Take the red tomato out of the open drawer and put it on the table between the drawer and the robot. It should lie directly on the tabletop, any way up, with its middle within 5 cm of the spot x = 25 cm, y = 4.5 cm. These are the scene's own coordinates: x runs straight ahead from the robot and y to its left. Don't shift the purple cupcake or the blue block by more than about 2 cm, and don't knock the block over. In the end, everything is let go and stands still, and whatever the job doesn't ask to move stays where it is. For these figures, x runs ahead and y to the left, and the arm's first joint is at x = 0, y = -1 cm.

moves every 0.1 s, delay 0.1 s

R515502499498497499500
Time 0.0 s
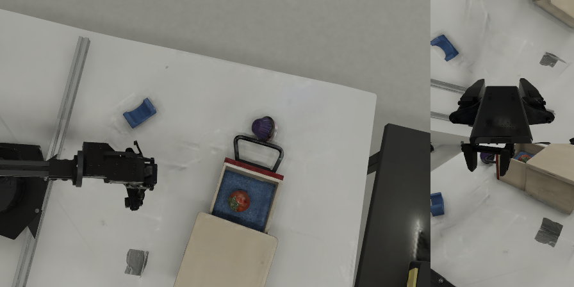C579 R463721278482598501487497599051

R529504499497495498500
R523505500498496499500
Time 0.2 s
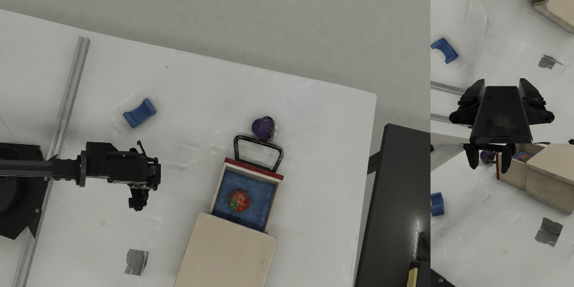C579 R467720278484599500486498599051

R522507501498495500500
R531506500496493498500
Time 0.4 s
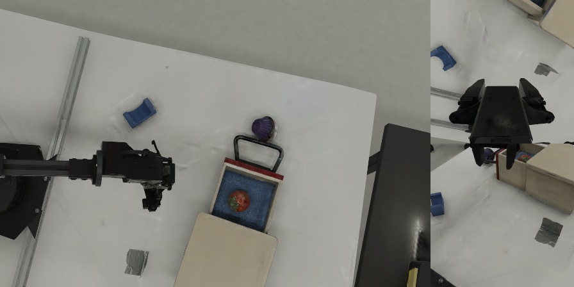C579 R471721277484599498484500599051

R535507499496493499500
R535508500496492499500
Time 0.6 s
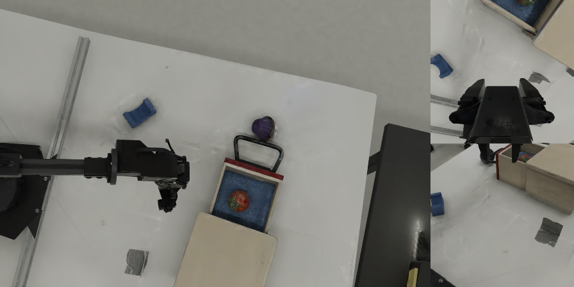C579 R478722277487599494479503598051

R535509500496493499500
R535509501496493500500
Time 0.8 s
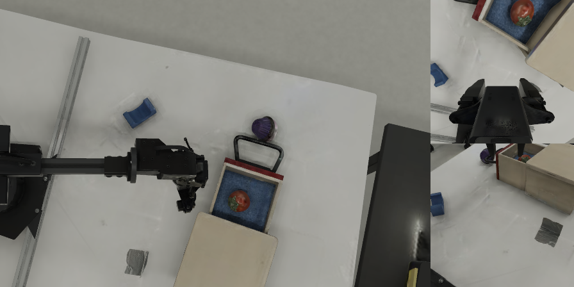C579 R486723276490599490475507597051

R534510501496492500500
R533510501496493499500
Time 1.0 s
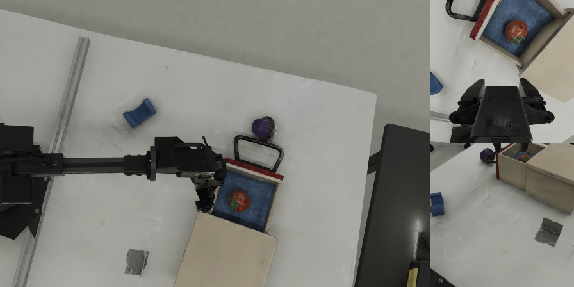C579 R493724276491599487471510595051

R528509502497494500500
R521507502498495500500
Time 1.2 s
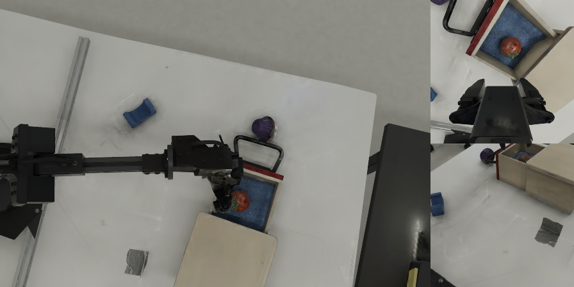C579 R500725276494598484467513594051

R516509501498496501500
R512511501
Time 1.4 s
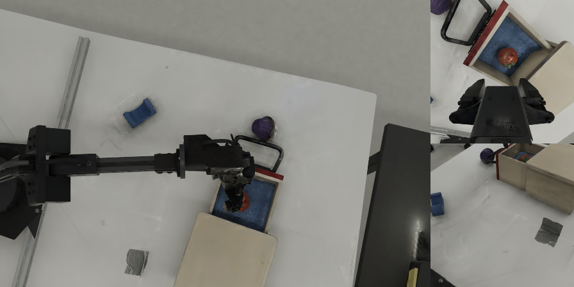C579 R504726275495598482465515592051

R509511500
R507509500499498501500
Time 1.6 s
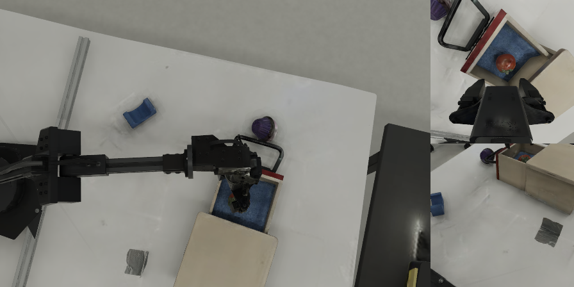C579 R507728275495598482464515592051

R505507500
R505506500
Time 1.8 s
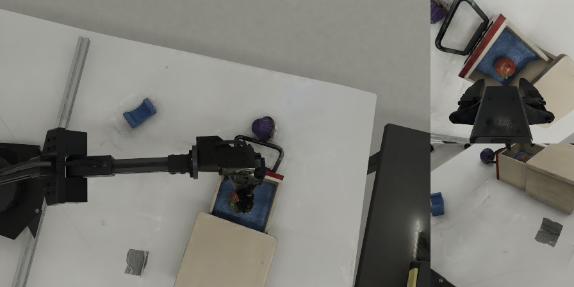C579 R508730275495598481464516592051

R505505500500498500500
R505506499
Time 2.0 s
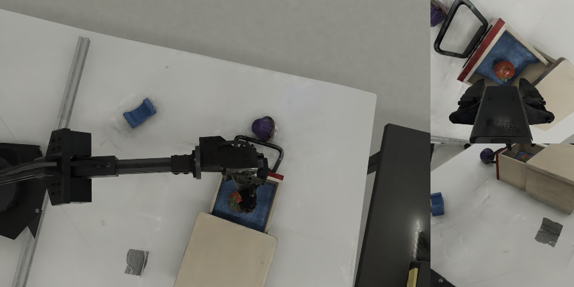C579 R509731275495598481463516592051

R505505499
R503503500
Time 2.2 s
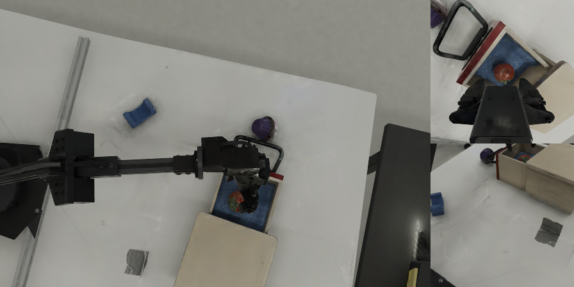C579 R510731275496598481462516591051

hold
hold
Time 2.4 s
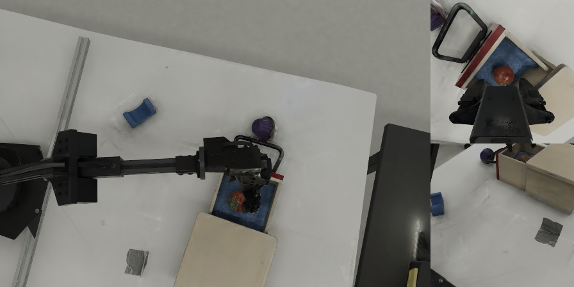C579 R511732275496598481462516591051

hold
hold
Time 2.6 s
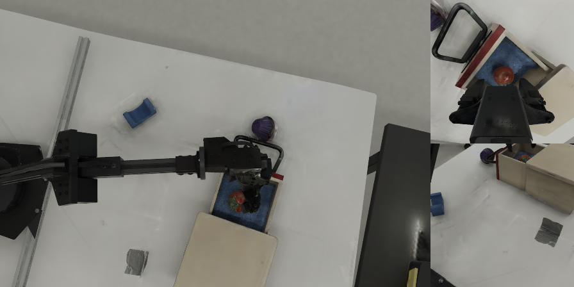C579 R511732275496598481462516591051

hold
hold
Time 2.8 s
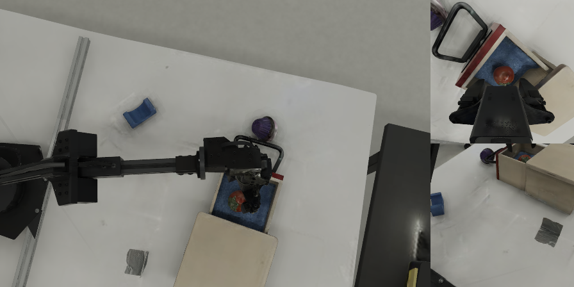C579 R511732275495598481462516591051

hold
R499510497
R498520494499499501500
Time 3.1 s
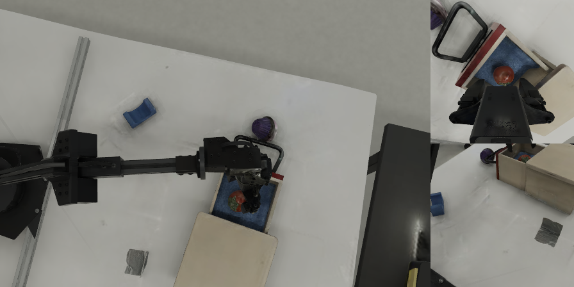C579 R511732275495598481461516591051

R499524493
R500525494
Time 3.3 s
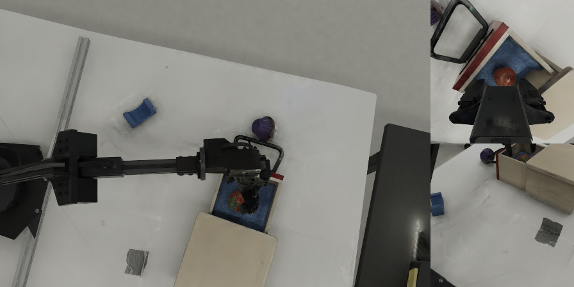C579 R510736275494598480460516590051

R499521494
R499517494
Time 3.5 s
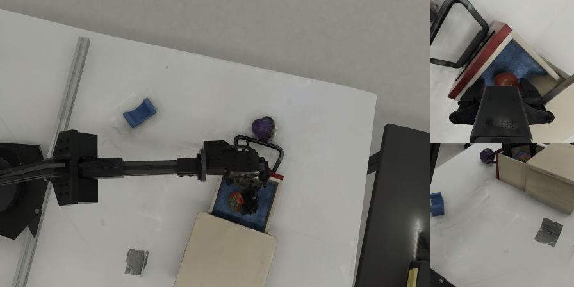C579 R510741275495598480459516590051

R500511495
R500509497
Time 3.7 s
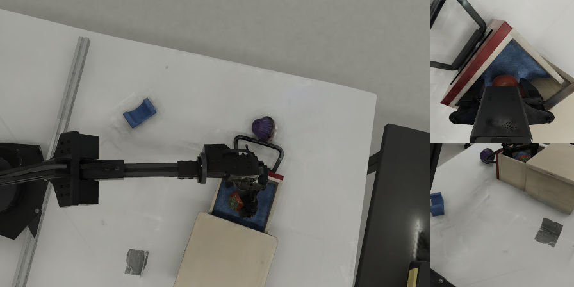C579 R510743274494598480459516590051

R501505498500501499460
R501503497500501499460
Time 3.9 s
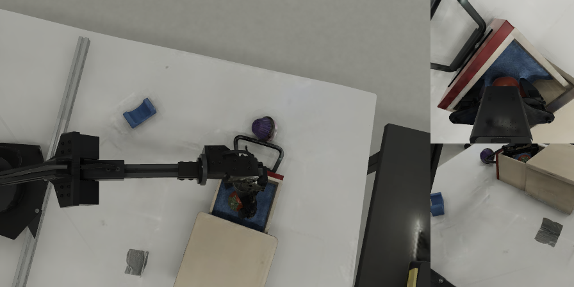C579 R510744274494598480459516590045

R501503498500501499461
R501502498500501499462
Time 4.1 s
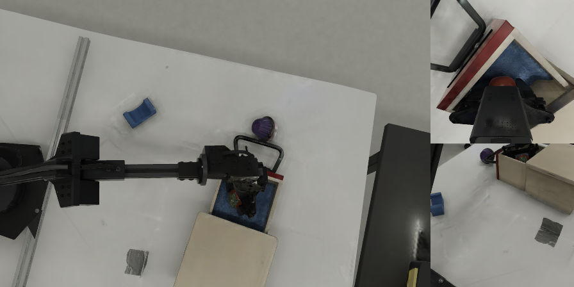C579 R510744273494598480459516590039

R501502498500500499462
R501493501
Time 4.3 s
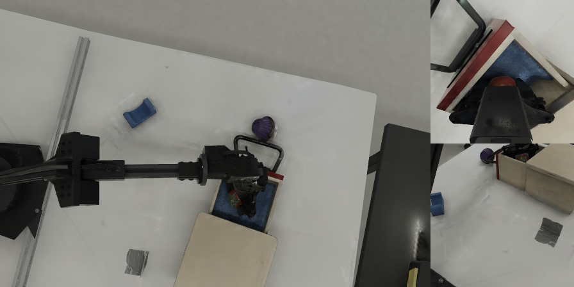C579 R510745273495598480459516590038

R501483504
R501472506
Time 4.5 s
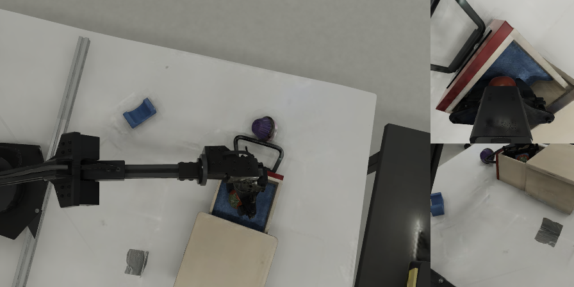C579 R510744273494598480459516590038

R500464509
R494461508
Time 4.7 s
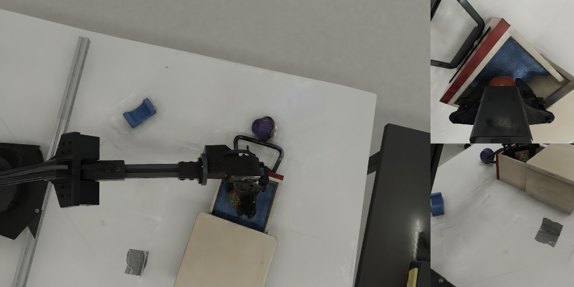C579 R510741273492598480460516590038

R488459506
R491471506
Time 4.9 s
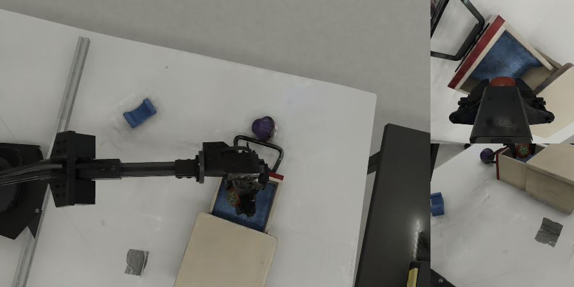C579 R509734274493598480461516591038

R496486504
R498495503
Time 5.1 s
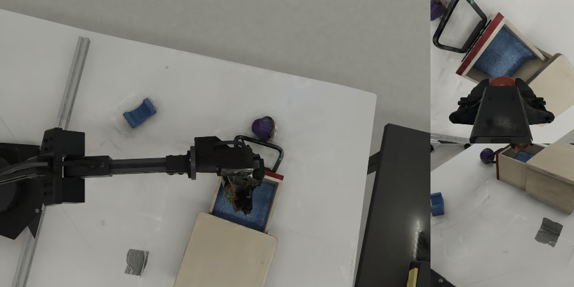C579 R508728274496598480461517591038

R498498503
R498498503
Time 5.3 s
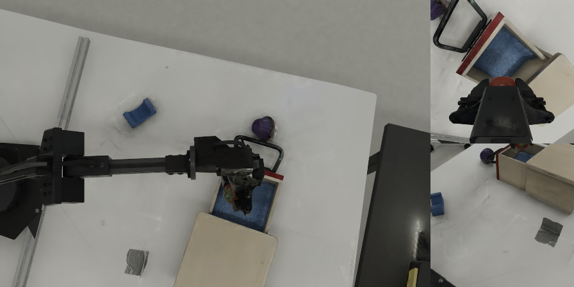C579 R508728274496598480461517591038

R499497503
R499497503
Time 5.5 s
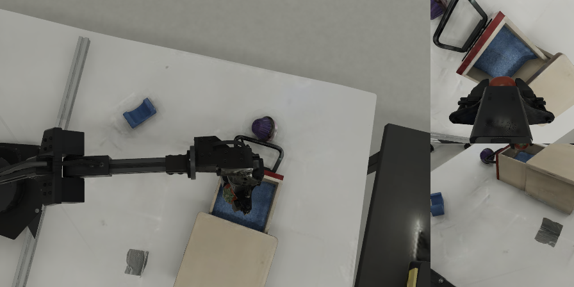C579 R507728274495598480461517591038

R500498502
hold
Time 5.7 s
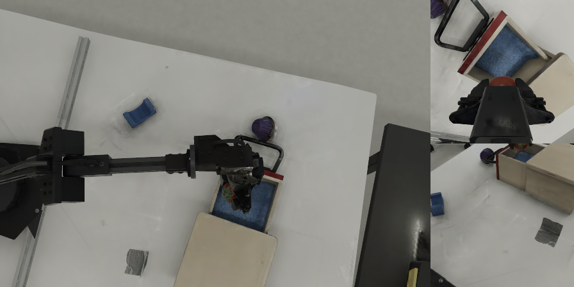C579 R507728275495598480461517590038

hold
hold
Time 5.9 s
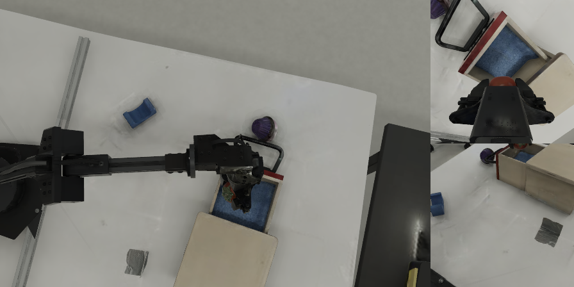C579 R507728275495598480461517590038

hold
R485502500501501500490
R470505500502501500490
R476499500
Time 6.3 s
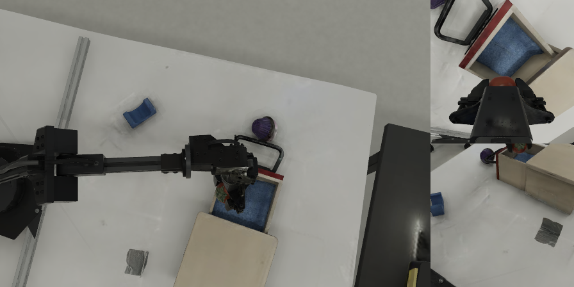C579 R502730275492598479460516590038

R476498500502500497490
R471502501503500497490
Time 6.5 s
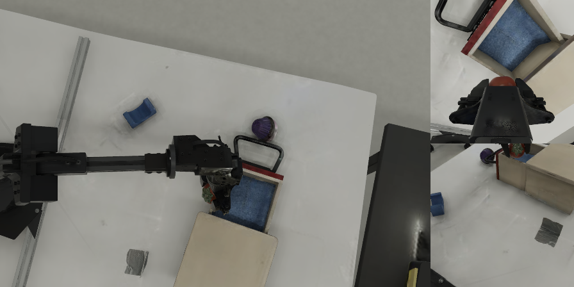C579 R497730274493598480459516590038

R465504500503501499490
R480499499502502498490
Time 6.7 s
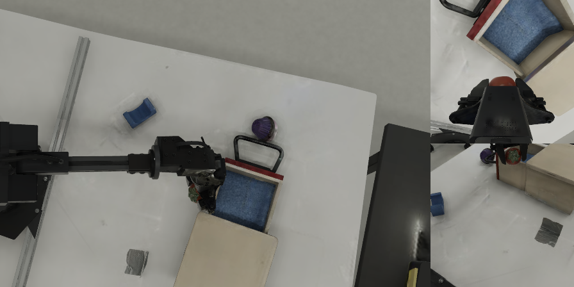C579 R490731275493598481458514590038

R479500499502502498490
R472504500502501497490
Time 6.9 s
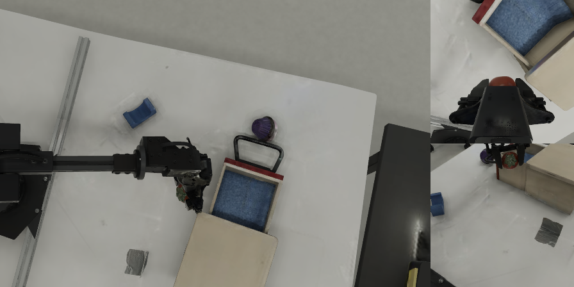C579 R486731275493598483459513590038

R465505500502501498490
R479501499502501498490
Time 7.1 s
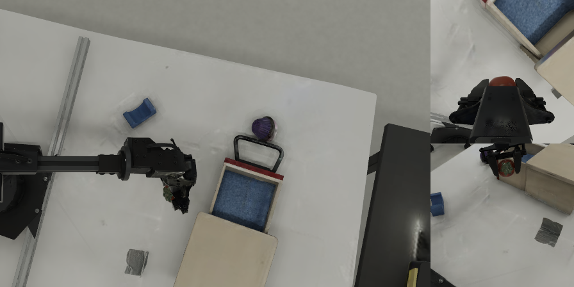C579 R479733275493598484458512590038

R480503499502501498490
R473508500503501497490
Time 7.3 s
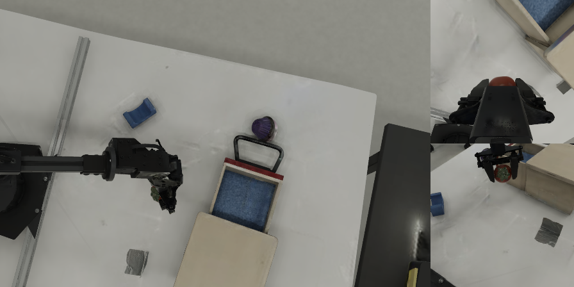C579 R474733275494599485458512590038

R466510500503501498490
R480505500
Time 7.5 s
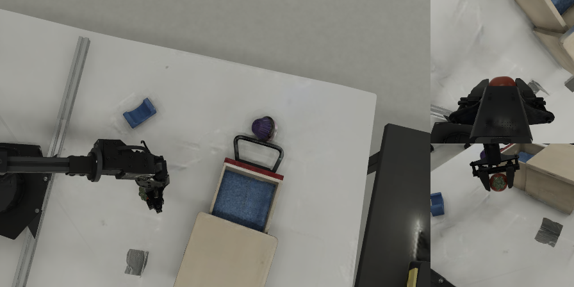C579 R468735276495599486458510590038

R488514499
R489525499502502498490
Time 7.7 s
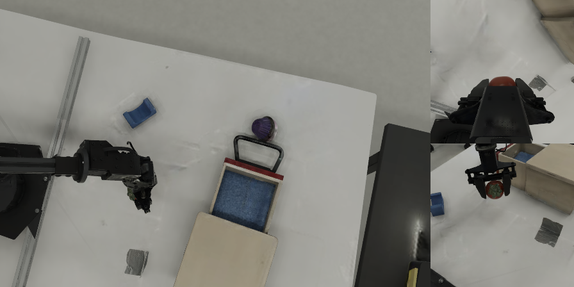C579 R464736276496599487458510590038

R485528499
R489521499
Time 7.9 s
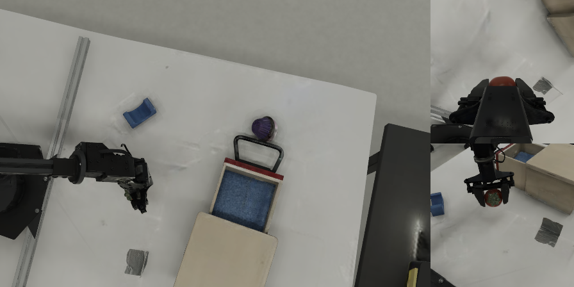C579 R462741276497599488457510590038

R495519499
R499519498
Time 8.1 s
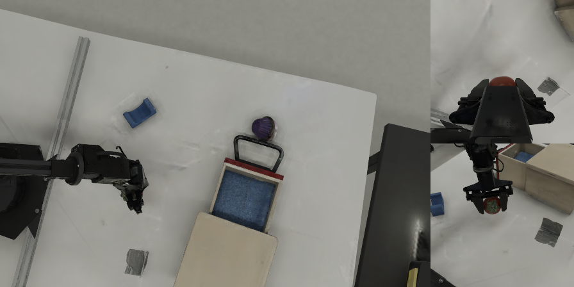C579 R460744276498599489458509590038

R499518498
R500515498
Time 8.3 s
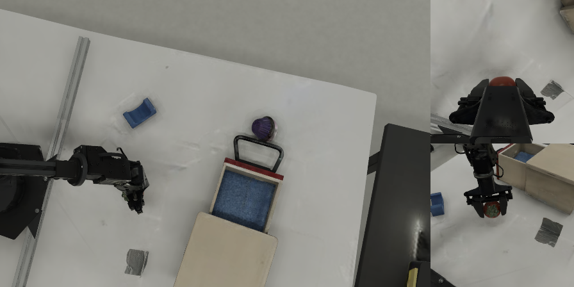C579 R460747276498599489458509590038

R500512498
R500511499
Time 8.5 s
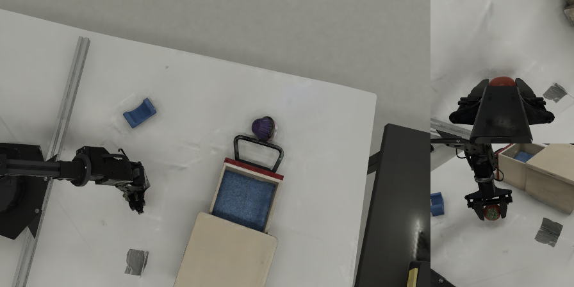C579 R460750276498599490459508591038

R500511498
R499511498
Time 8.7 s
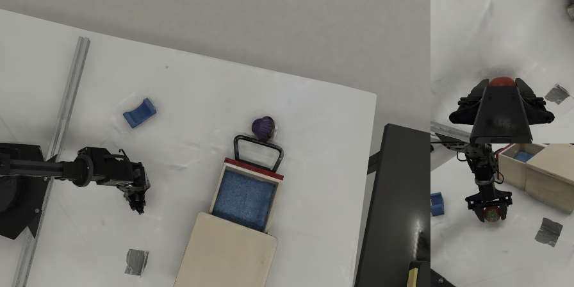C579 R460751276498599490459508591038

R499511498
R500507498
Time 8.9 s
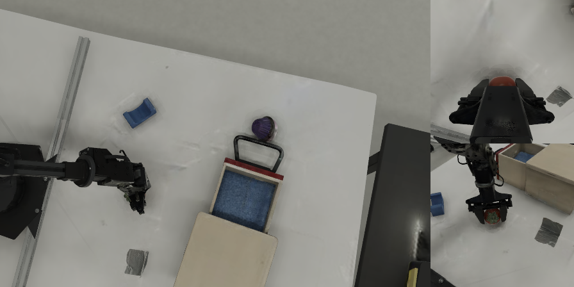C579 R460753276498599490459508591038

R499505498
R499504498
